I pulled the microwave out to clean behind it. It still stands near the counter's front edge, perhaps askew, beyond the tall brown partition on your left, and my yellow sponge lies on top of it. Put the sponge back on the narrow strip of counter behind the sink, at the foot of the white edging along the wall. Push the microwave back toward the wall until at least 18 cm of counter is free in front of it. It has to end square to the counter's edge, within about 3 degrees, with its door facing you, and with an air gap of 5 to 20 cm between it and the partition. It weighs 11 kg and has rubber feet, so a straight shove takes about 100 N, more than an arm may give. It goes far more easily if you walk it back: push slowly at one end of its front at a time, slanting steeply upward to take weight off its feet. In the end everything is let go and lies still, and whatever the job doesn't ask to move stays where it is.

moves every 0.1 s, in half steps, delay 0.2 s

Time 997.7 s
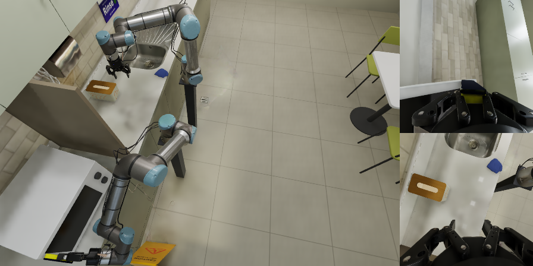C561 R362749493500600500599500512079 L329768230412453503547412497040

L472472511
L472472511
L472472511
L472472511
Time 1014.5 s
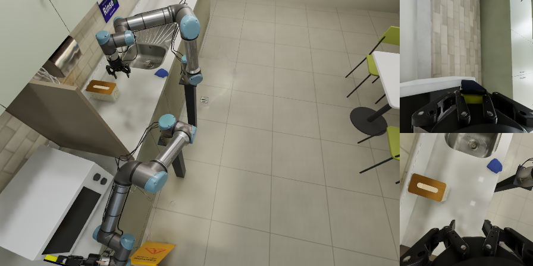C561 R362749493500600500599500512079 L328769228414452514548413492041

L498540502500496500490
L498532500
L494524503
L491516504
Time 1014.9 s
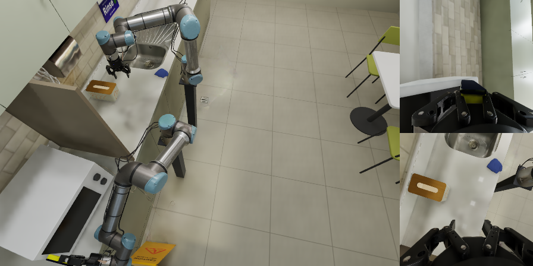C561 R362749493500600500599500512079 L328773228414451514548413493040

L487510504
L485506505
L483502505
L483498507
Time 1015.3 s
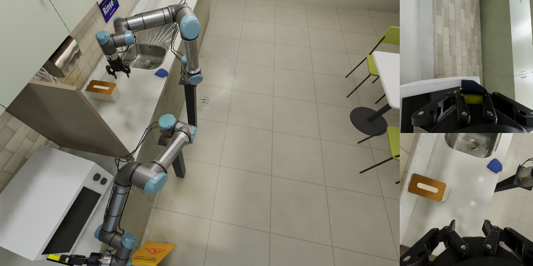C561 R362749493500600500599500512079 L328775229414451513548413494040

L485494507
L485490507
L485488507
L485488507
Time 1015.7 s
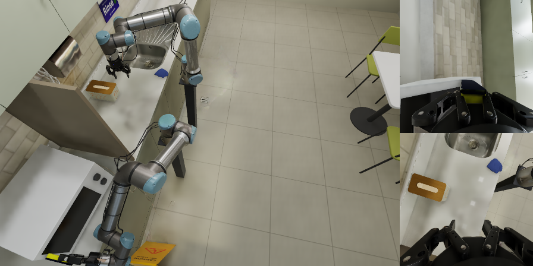C561 R362749493500600500599500512079 L326775229413452513548413494040

L483486509
L482484511
L478482512
L476482515
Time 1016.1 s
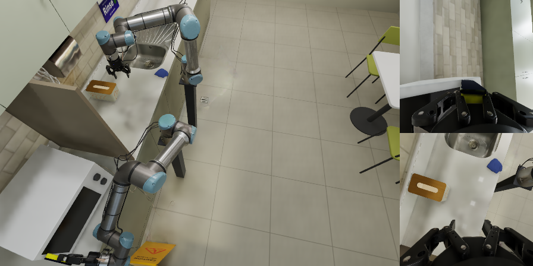C561 R362749493500600500599500512079 L326774229413452512548412494040

L476484515
L476486515
L476488515
L476490513
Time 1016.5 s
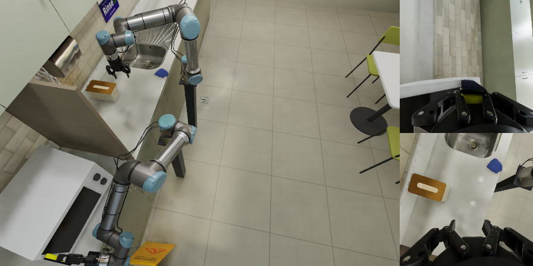C561 R362749493500600500599500512079 L326773229413452511548412493040

L476492513
L476492513
L476492513
L476492513
L476494513
L476494513
L476494513
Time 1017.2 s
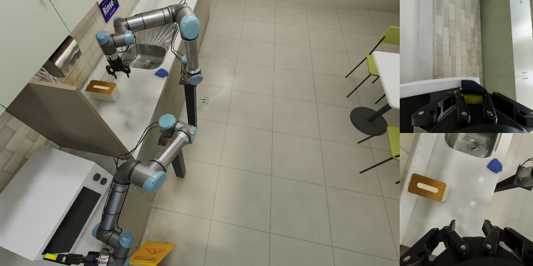C561 R362749493500600500599500512079 L325772229413452511548412493040

L476494513
L476494513
L476490513
L474486511
L471482509
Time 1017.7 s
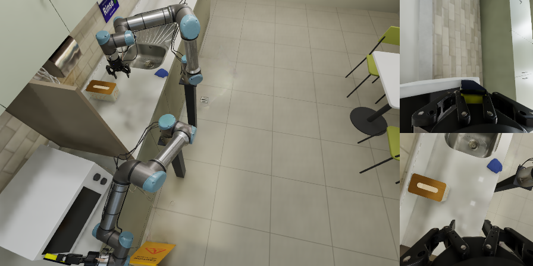C561 R362749493500600500599500512079 L325772229413452512548413493040

L469480510
L469476510
L467474508498504500490
L465474508
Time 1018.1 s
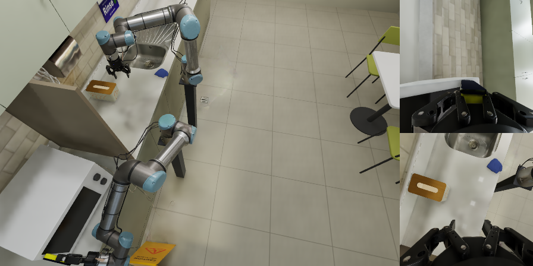C561 R362749493500600500599500512079 L325772229413452511548412493041

L465474508
L463474509
L463474509
L461474509500504500490
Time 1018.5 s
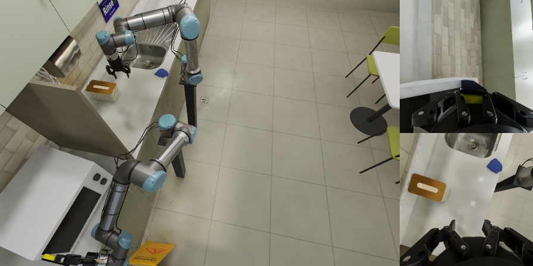C561 R362749493500600500599500512079 L325770229413452512548412493041

L461474507
L459474508
L459474510
L459478510
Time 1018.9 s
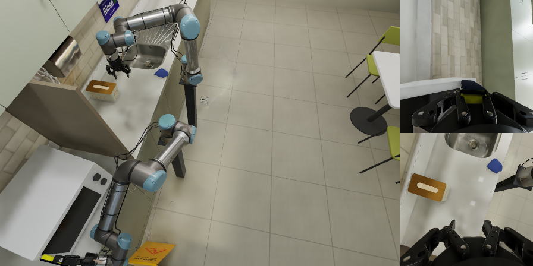C561 R362749493500600500599500512079 L325768228413452513548412493041

L459480512
L459484512
L460488513
L460490513
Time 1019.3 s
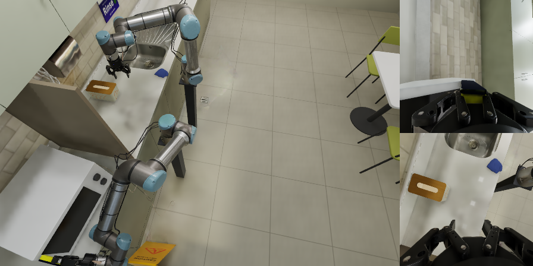C561 R362749493500600500599500512079 L325766228413452513547412492041

L462490515
L462490515
L462492515
L462492515
L462492515
L462492515
L462492515
L462492515
L500500500500500500490
hold
L502500500
L504500499
L507510503
L508510501
L510510500
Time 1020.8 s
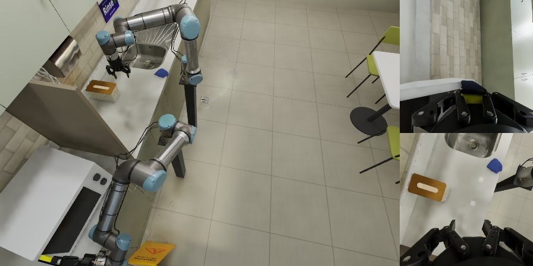C561 R362749493500600500599500512079 L325766227413452513548412492041

L510508498
L510508498
L510508498
L510508498
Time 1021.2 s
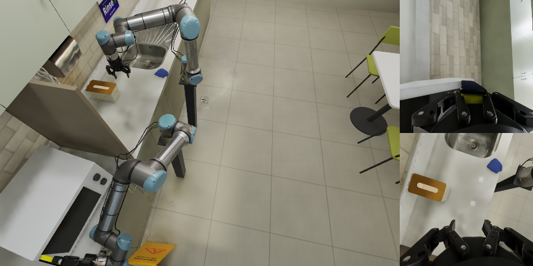C561 R362749493500600500599500512079 L326766228413452513548412493041

L508508499
L508508497
L506506497
L506508497
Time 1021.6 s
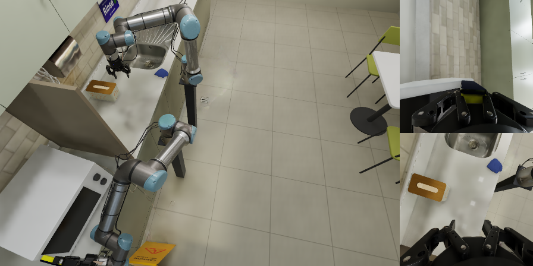C561 R362749493500600500599500512079 L327766227413452513548412493041

L508508497
L508508497
L508508497
L508508497
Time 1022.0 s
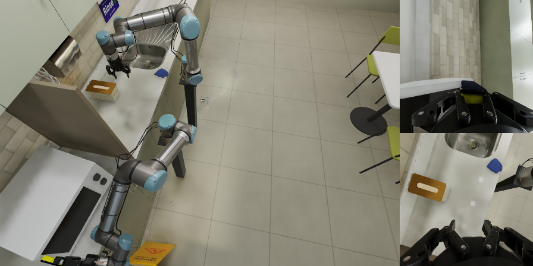C561 R362749493500600500599500512079 L327766227413452513548412492041

L506508497
L504508499
L502506500
L502506500
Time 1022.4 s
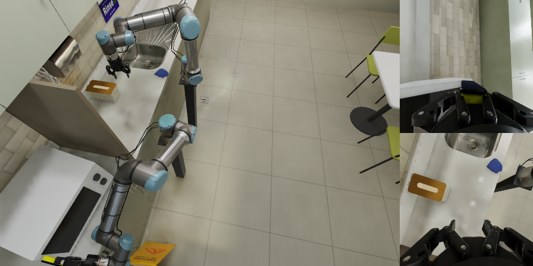C561 R362749493500600500599500512079 L328766227413452513548412492040

L500506500
L500506500
L500506500
L500504500
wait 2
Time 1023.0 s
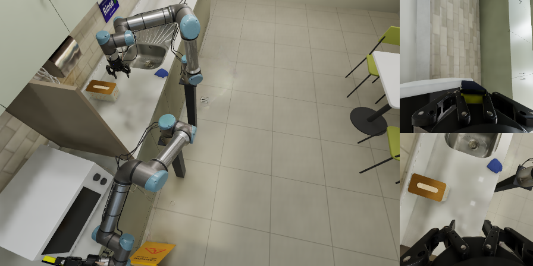C561 R362749493500600500599500512079 L329766227413452513547412492040

L499506504500494502490
L496514509499488504490
L494520511499480504490
L491518516499478506490
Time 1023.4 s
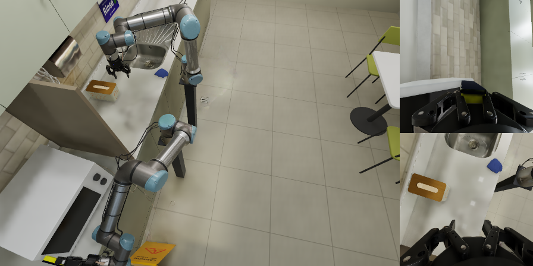C561 R362749493500600500599500512079 L329768227413452512547412492040

L492512514499480504490
L492512514499480504490
L492512512499482504490
L492510512499484504490
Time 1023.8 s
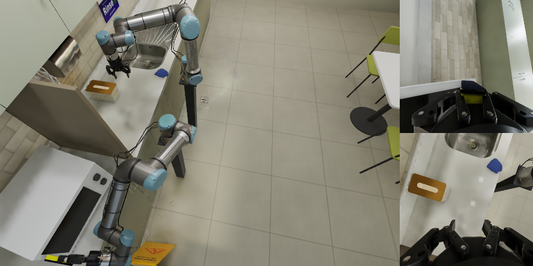C561 R362749493500600500599500512079 L328771228413450505550413496040

L490504510499488504490
L487496508498492502490
L485492507
L485488507
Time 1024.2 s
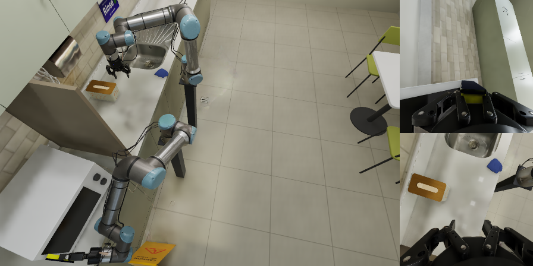C561 R362749493500600500599500512079 L327773230414449499551414500040

L485484507
L485482507
L487480506
L487478506
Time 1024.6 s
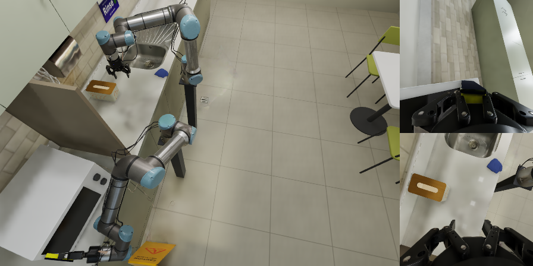C561 R362749493500600500599500512079 L326773230414449498551414501040

L485476507
L483474509
L479472510
L478472512
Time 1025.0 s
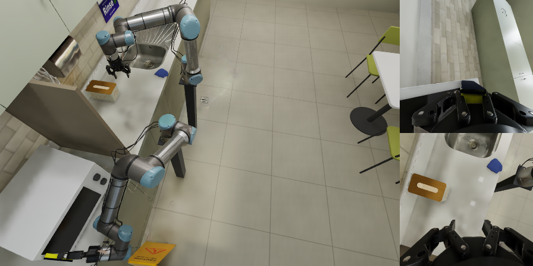C561 R362749493500600500599500512079 L326772230414449497551414501040

L476470513
L474468515
L474470515
L474474515
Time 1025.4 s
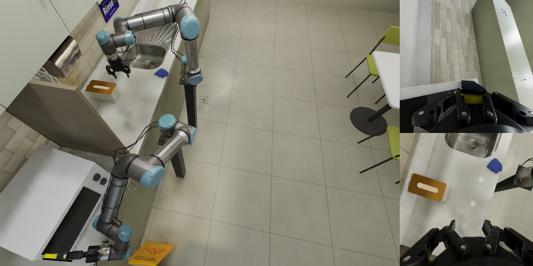C561 R362749493500600500599500512079 L325771230414449497551414501040

L474478513
L474480513
L474480513
L474482513
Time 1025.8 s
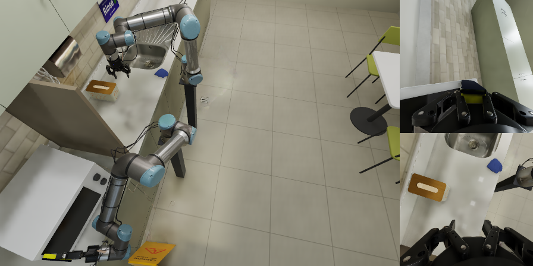C561 R362749493500600500599500512079 L325770230414449497551414501040

L474482513
L474482513
L474482513
L476482513
L476482513
L476482513
L476482513
L476484513
L476484513
L474482511
L473482509
L471482509
L469480508
L469480506
L467480506
L467482506498504502490
L465482506
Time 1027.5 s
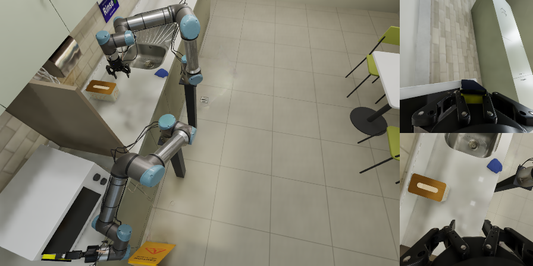C561 R362749493500600500599500512079 L325769230414449497551414501040

L464482505
L462484505
L462486505
L460486505
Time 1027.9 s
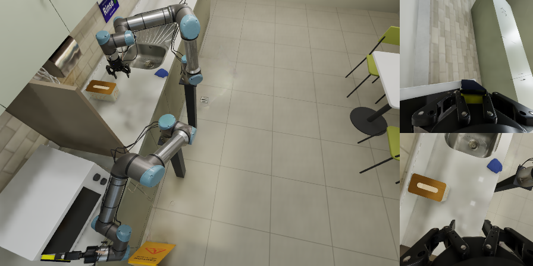C561 R362749493500600500599500512079 L325768230414449497551414500040

L461486507
L461488507
L461488507
L463490509
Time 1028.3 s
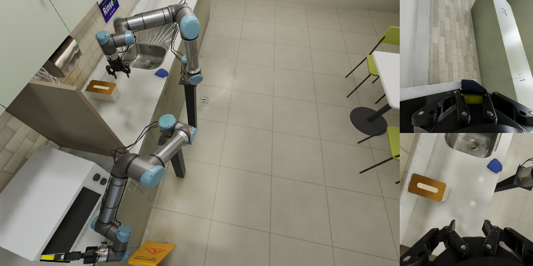C561 R362749493500600500599500512079 L325768229414448498552414500040

L465490510
L468490512
L468490512
L467490510
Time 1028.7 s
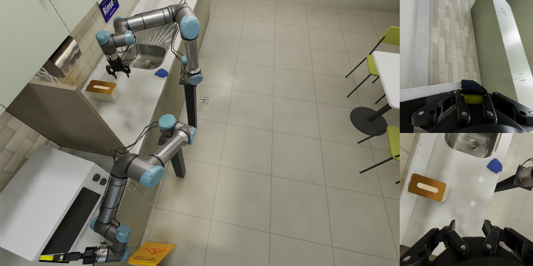C561 R362749493500600500599500512079 L324768229414448497552414500040

L467490510
L468490512
L470490512
L470490512
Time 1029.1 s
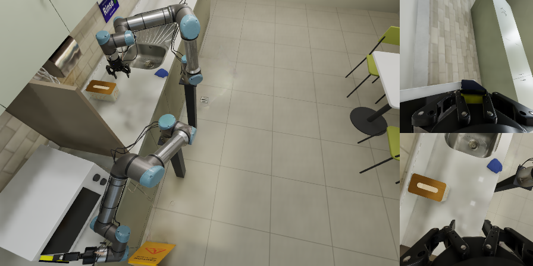C561 R362749493500600500599500512079 L324768229414448497552414500040

L470492512
L470490512
L470490512
L467490510498504500490
L465490508
L465488508
L465488508
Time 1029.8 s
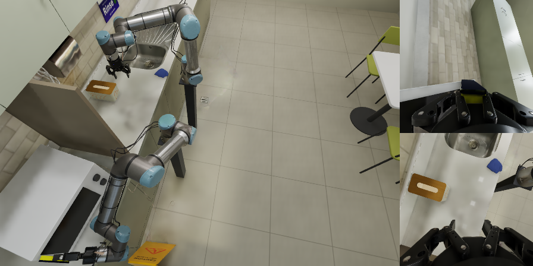C561 R362749493500600500599500512079 L324768229414448497552414500040

L465488508
L465488506498504500490
L465488506
L462486505
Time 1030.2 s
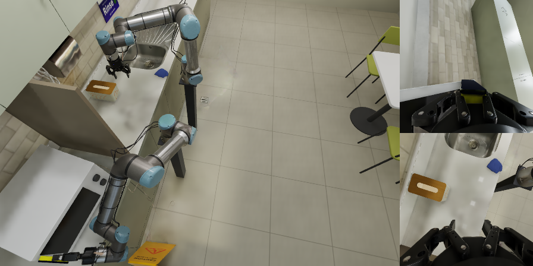C561 R362749493500600500599500512079 L323768229414448498552414500040

L463488507498504500490
L463488507
L461486507
L459486508
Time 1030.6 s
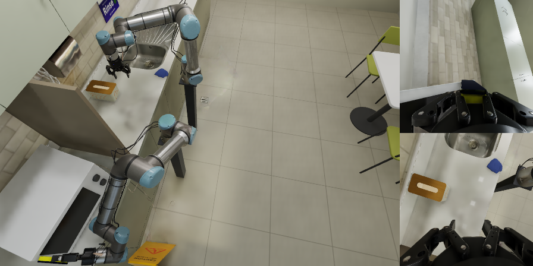C561 R362749493500600500599500512079 L323767228414448498552414500040

L458486506
L461488509
L463488511
L463490511
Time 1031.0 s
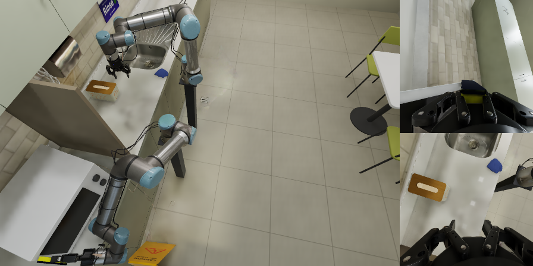C561 R362749493500600500599500512079 L322767228414449499552414499041

L463490511
L463490511
L463490511
L463490511
L466490512
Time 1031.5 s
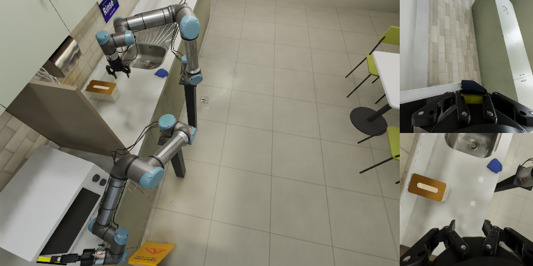C561 R362749493500600500599500512079 L322767228414448499552414499041

L466490512
L466490512
L466490512
L466490512
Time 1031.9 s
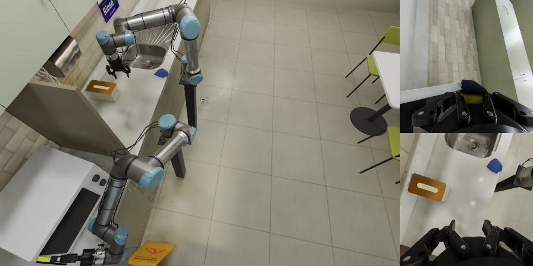C561 R362749493500600500599500512079 L322767228414448499552414499041

L468490512
L470490514
L470490512
L470490512
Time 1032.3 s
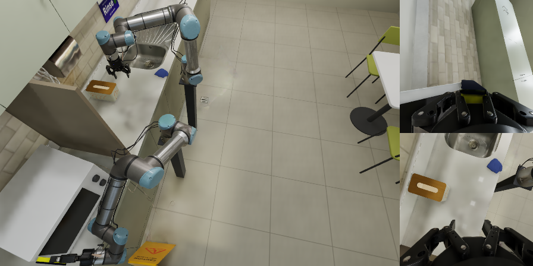C561 R362749493500600500599500512079 L322767228414448499552414499041

L470490512
L470490512
L470492512
L472492513
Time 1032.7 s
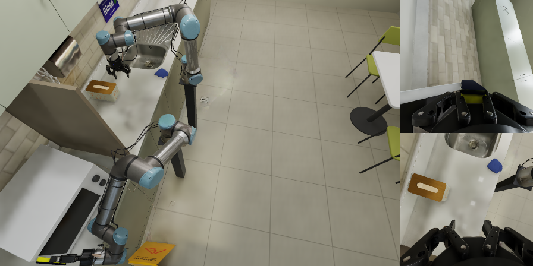C561 R362749493500600500599500512079 L322767228414448499552414499041

L470492514
L470492512
L472492511
L472490513
L472490513
L472490511
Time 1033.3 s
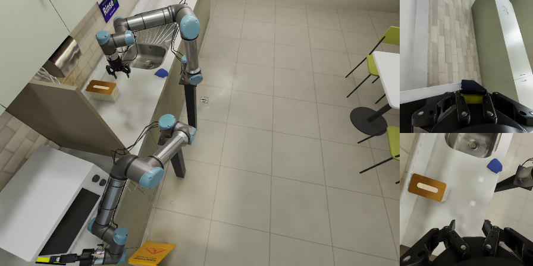C561 R362749493500600500599500512079 L321767228414448499552414499041

L472492511
L472492511
L472492511
L474492513
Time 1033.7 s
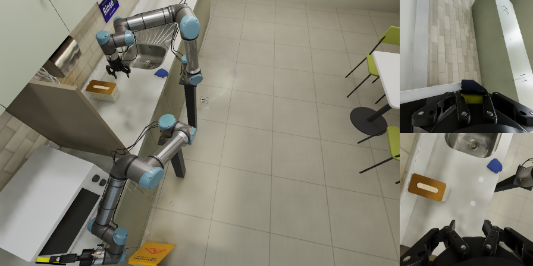C561 R362749493500600500599500512079 L321767228414448499552414499041

L474492513
L474492511
L474492511
L474492511
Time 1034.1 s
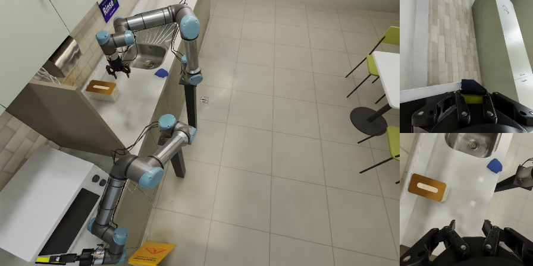C561 R362749493500600500599500512079 L321767228414448499552414499041

L476492511
L476490513
L476490513
L476490511
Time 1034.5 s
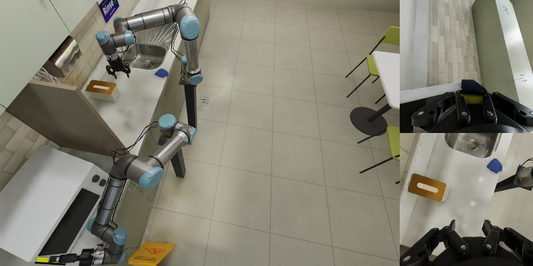C561 R362749493500600500599500512079 L321767228414448499552414500041

L476490511
L475490509
L473490509
L471488507498504500490
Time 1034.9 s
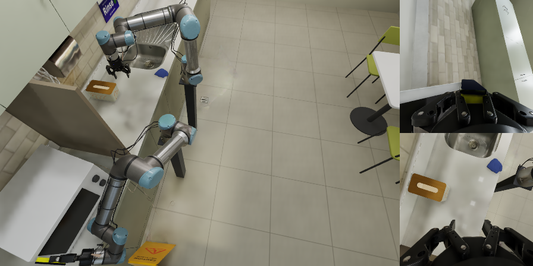C561 R362749493500600500599500512079 L321767228414448499552414500041

L469488508
L469488506
L467488506
L467488506498504500490
L465488506
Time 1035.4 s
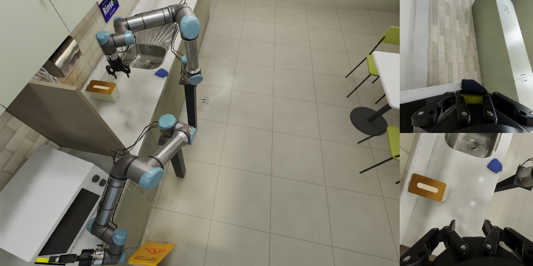C561 R362749493500600500599500512079 L321767227414448499552414499041

L462486505
L462488505
L463488507
L461486507498504500490
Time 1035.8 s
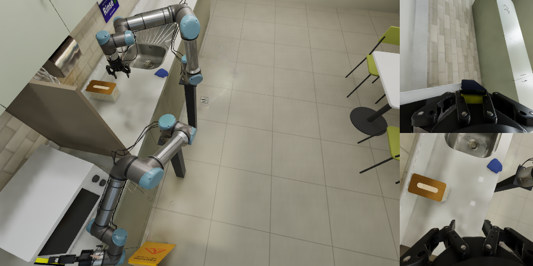C561 R362749493500600500599500512079 L320766227414448500552414499041

L461488507
L461488507
L463488509
L463490511
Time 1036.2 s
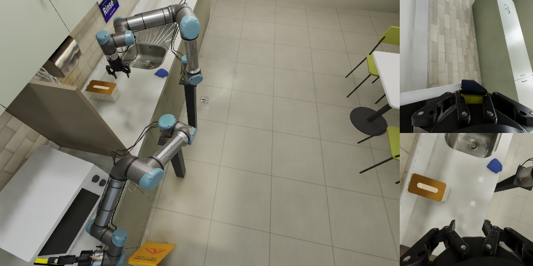C561 R362749493500600500599500512079 L320766226414448500552414499041

L465490510
L465490510
L465490510
L466490512
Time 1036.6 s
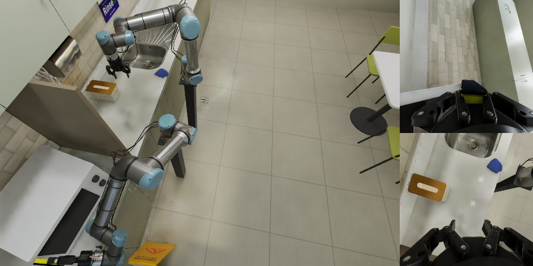C561 R362749493500600500599500512079 L320766226414448501551414498041

L466490512
L466490512
L466490512
L466490512
L466490512
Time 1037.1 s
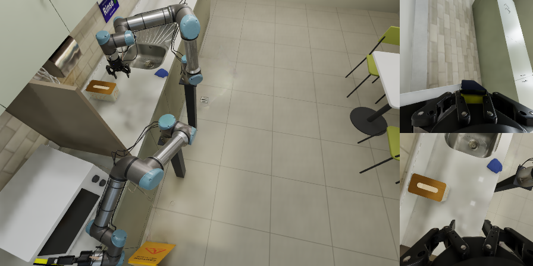C561 R362749493500600500599500512079 L320766226414448500552414499041

L466490512
L466490512
L465488510
L463488511
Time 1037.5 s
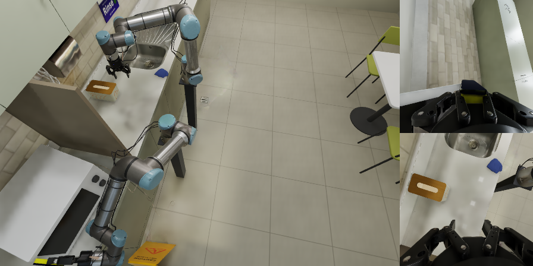C561 R362749493500600500599500512079 L320766226414448501552414498041

L461486509
L461484507
L461484507498504500490
L461484507
L463484509
L463486509
L463486509
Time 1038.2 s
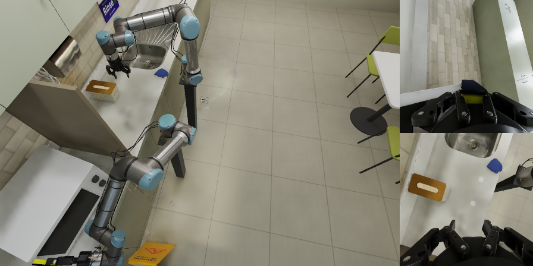C561 R362749493500600500599500512079 L319765226414449501551414498041

L463488511
L463490511
L464490513
L464490513
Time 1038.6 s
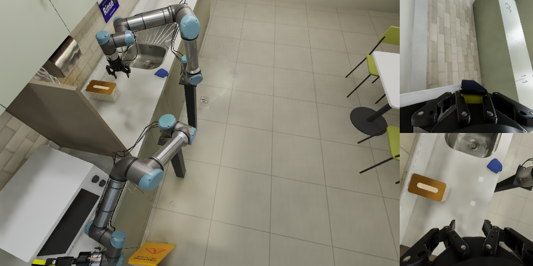C561 R362749493500600500599500512079 L319765225414449501551414498041

L466490512
L466490512
L466490512
L466490512
L466490512
L466490512
L466490512
L477492508
L489494504
L489494504
